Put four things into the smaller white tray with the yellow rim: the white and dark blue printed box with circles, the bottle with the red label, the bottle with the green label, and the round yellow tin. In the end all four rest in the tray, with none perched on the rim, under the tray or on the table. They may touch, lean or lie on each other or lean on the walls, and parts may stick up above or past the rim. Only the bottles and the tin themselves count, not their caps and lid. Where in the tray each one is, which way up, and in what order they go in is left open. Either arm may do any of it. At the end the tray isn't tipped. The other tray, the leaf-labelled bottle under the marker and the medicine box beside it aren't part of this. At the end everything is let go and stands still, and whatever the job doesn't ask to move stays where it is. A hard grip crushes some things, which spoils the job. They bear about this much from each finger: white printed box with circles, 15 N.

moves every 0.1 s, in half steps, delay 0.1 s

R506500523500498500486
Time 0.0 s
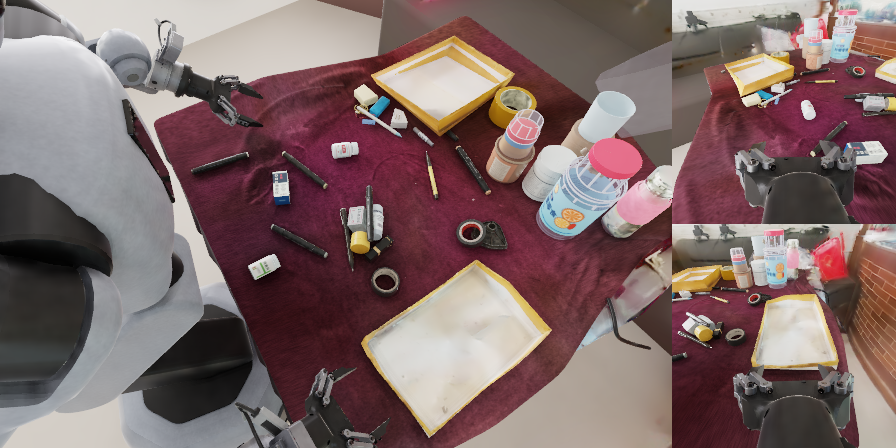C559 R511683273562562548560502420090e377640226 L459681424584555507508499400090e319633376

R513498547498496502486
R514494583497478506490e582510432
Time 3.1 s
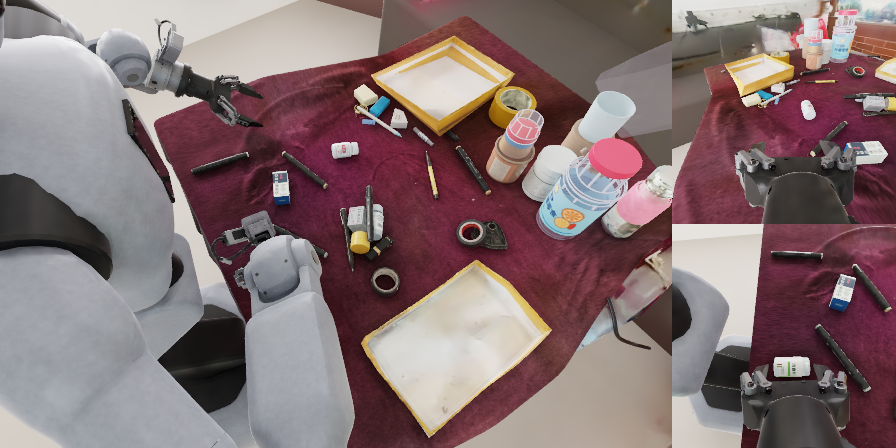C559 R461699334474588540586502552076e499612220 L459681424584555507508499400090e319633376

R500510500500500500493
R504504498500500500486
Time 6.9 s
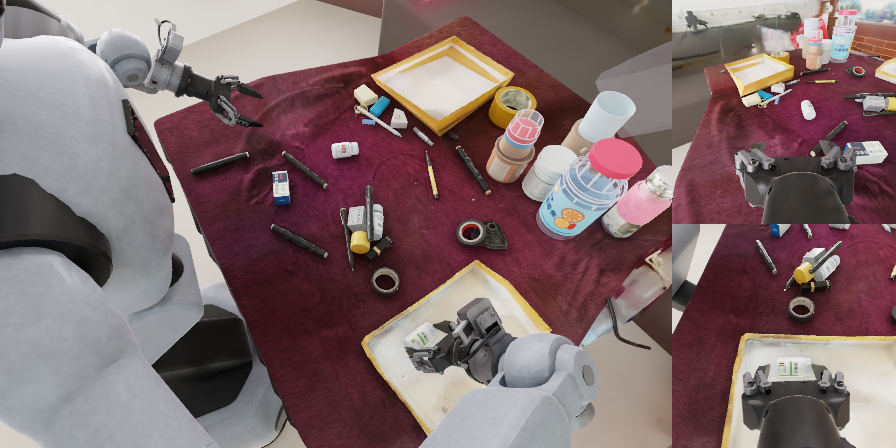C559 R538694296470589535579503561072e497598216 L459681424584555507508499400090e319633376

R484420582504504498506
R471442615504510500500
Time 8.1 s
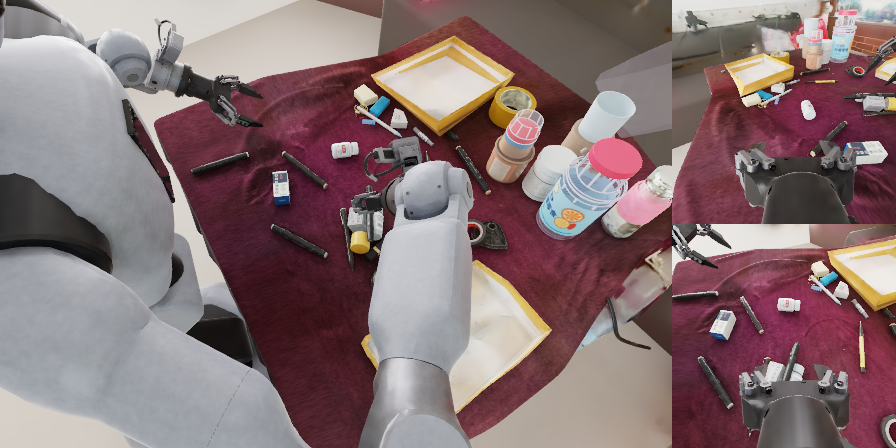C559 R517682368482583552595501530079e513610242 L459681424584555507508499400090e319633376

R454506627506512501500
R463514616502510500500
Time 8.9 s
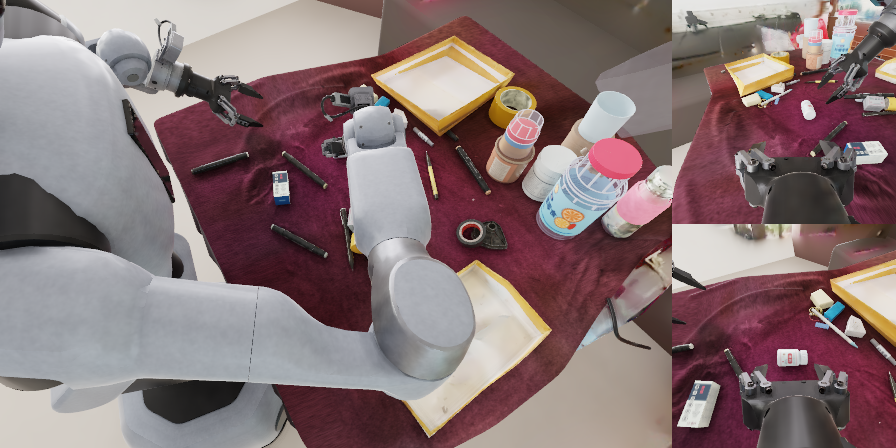C559 R504689405487581557598502520079e519611274 L459681424584555507508499400090e319633376

R504498502
R502498502
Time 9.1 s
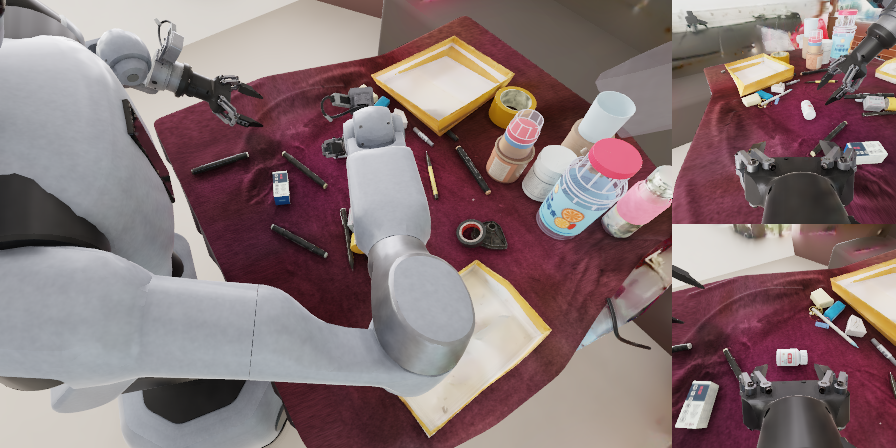C559 R505689405487581557598501520079e519611275 L459681424584555507508499400090e319633376

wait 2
R502514516
R501530528
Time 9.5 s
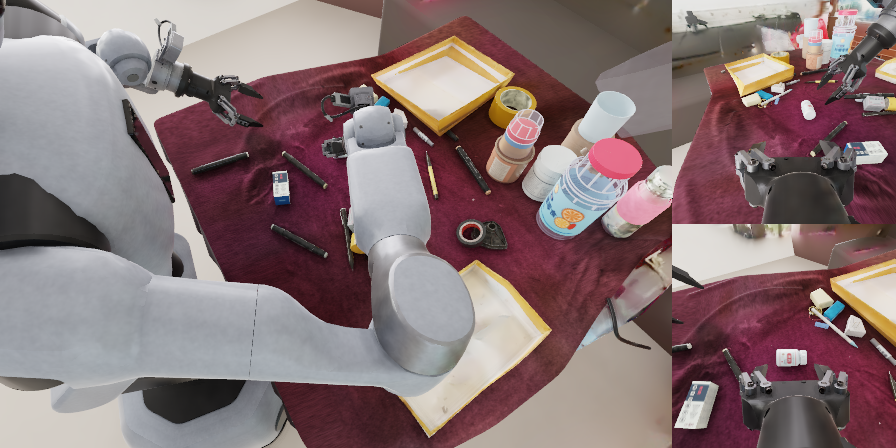C559 R505689406487581558598501520079e519611276 L459681424584555507508499400090e319633376

R495548535
R494556539e496496557
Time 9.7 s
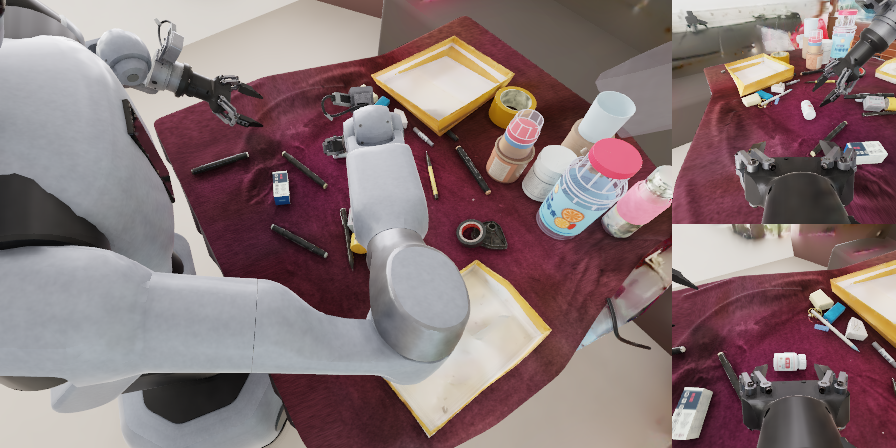C559 R505693410487581558598501520079e518612281 L459681424584555507508499400090e319633376

R495546531e499484550
R506532518
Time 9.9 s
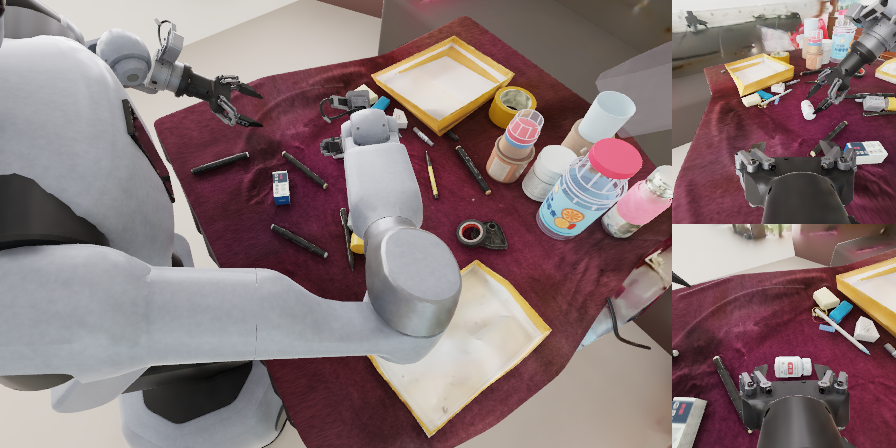C559 R503697413486580558598502520079e518612284 L459681424584555507508499400090e319633376

R507516507500502498493
R500508502500500500493
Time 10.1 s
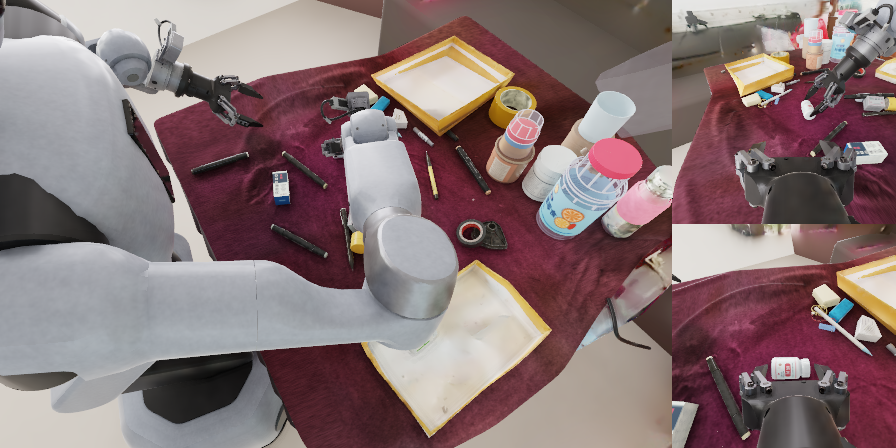C559 R504700414487581558598501520078e518611287 L459681424584555507508499400090e319633376

R498504500500500502486e503484510
R498502500500500500486e503482510
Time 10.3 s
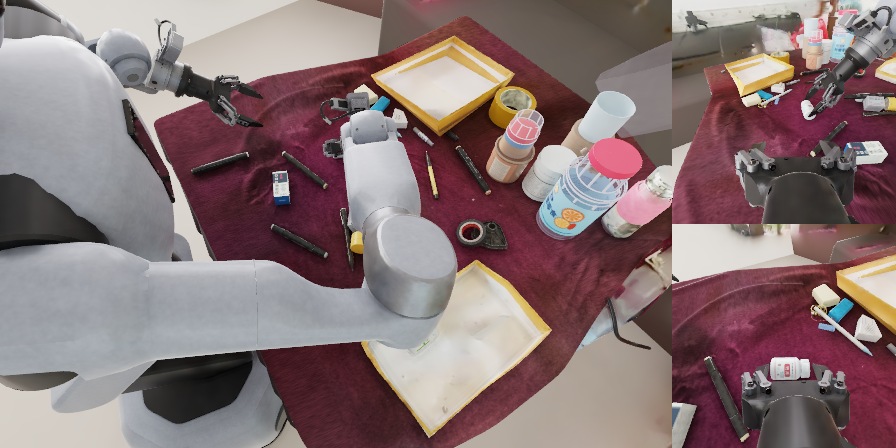C559 R504700415487581558598502520072e518611288 L459681424584555507508499400090e319633376

R502502500498500498486
R498502500498500500486
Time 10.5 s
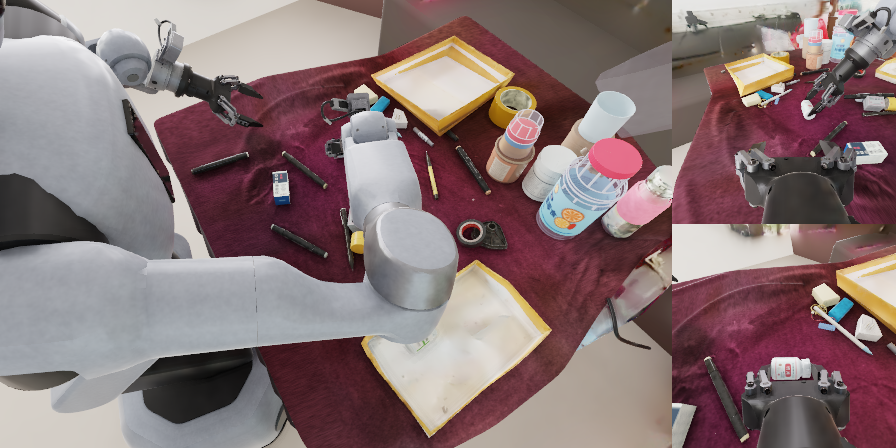C559 R504700415487581558598501520064e518610288 L459681424584555507508499400090e319633376

R498500500500500500486
R498500500500500500493
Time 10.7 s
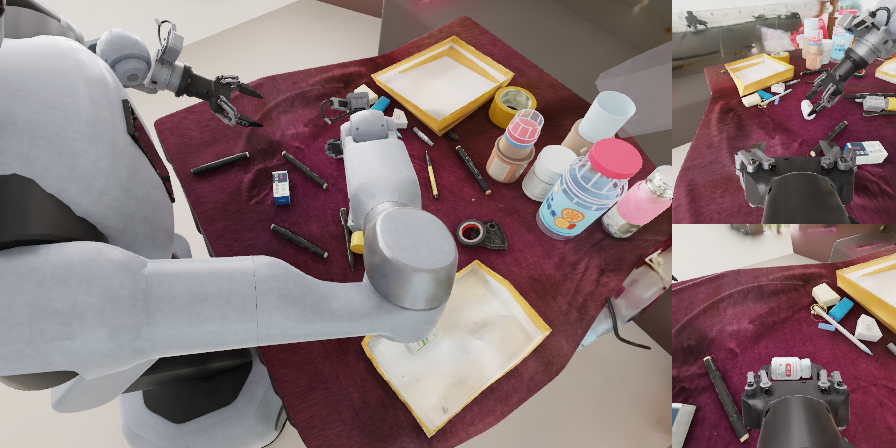C559 R504700415488581557598501520063e518610289 L459681424584555507508499400090e319633376

R498500500500500500493
R500502498500500500493
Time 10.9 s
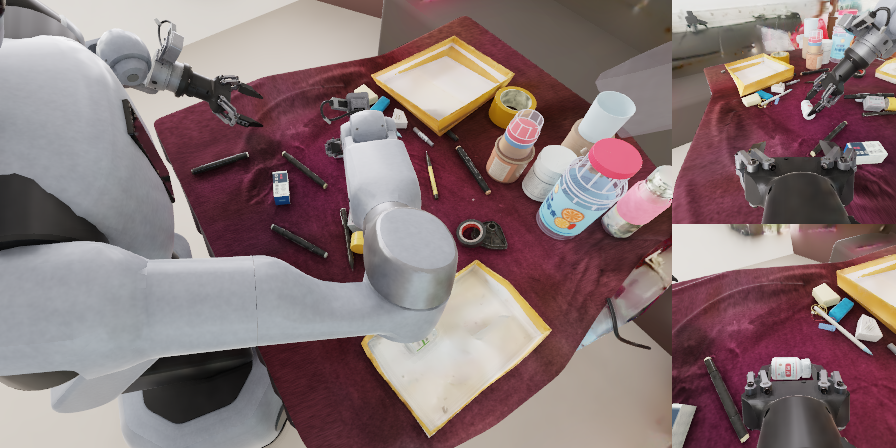C559 R504700415487581558598501519063e518610289 L459681424584555507508499400090e319633376

R501482492
R501462486
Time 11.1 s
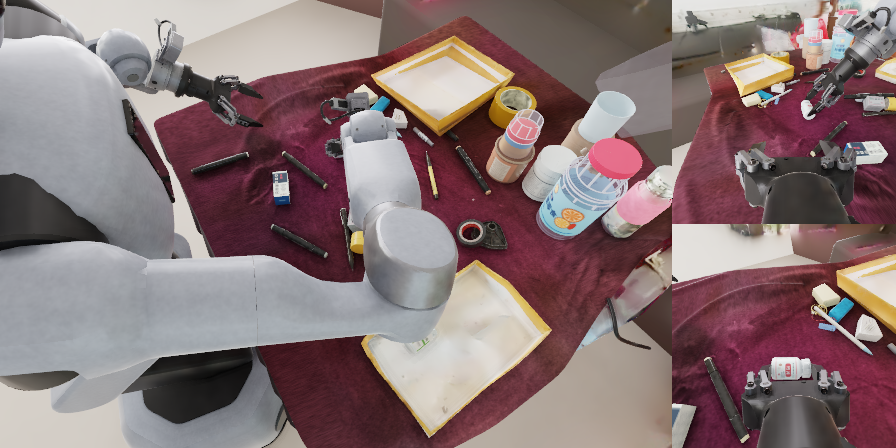C559 R504700414487581557598502520063e518609288 L459681424584555507508499400090e319633376

R513430473
R518408460e513426450
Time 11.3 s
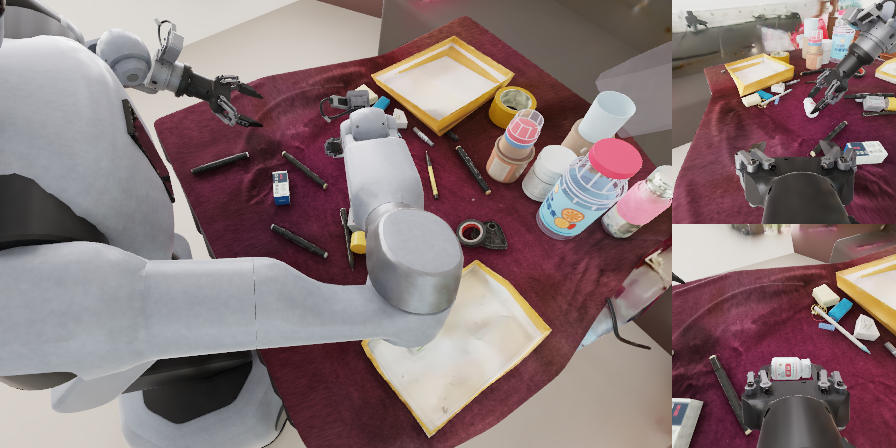C559 R504696412487581557598502520063e519606286 L459681424584555507508499400090e319633376

R535412428502494500490e511412427
R546428401502488498490
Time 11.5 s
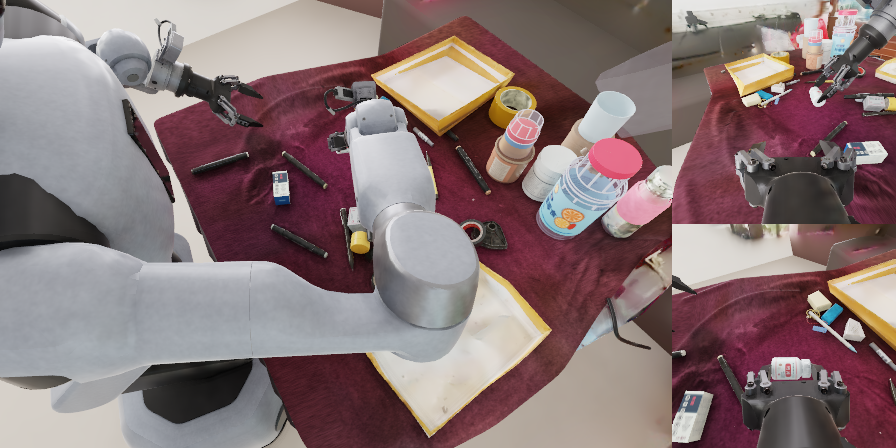C559 R507684405485581557597502522063e520597277 L459681424584555507508499400090e319633376

R567460381500486498490
R563474381500482500490
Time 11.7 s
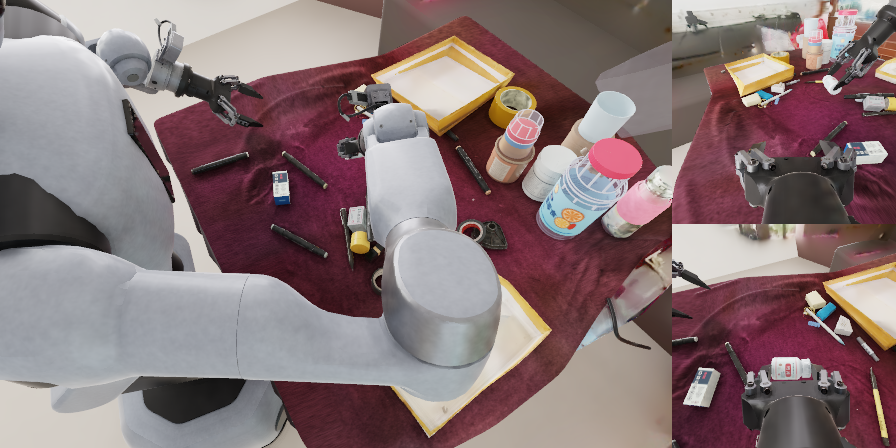C559 R513680392482580557596502528063e520590267 L459681424584555507508499400090e319633376

R570490378500484498490
R576496378500486498490
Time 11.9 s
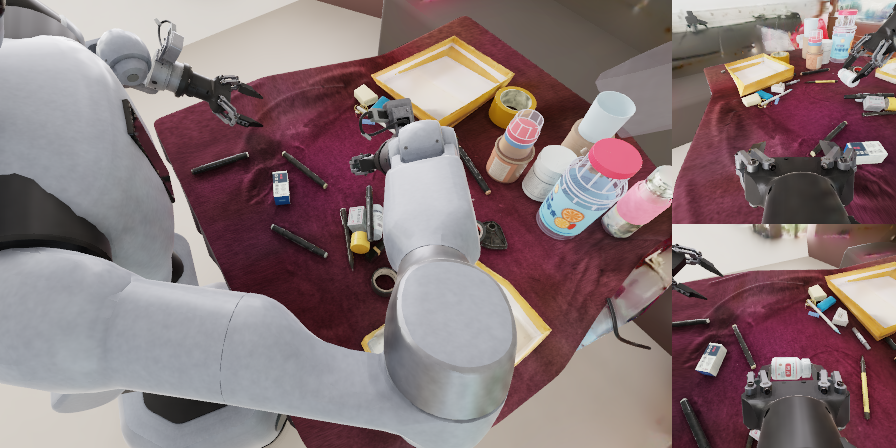C559 R519679380478581555594502535063e519587258 L459681424584555507508499400090e319633376

R576500378498486500490
R577498380500484500490e479510432
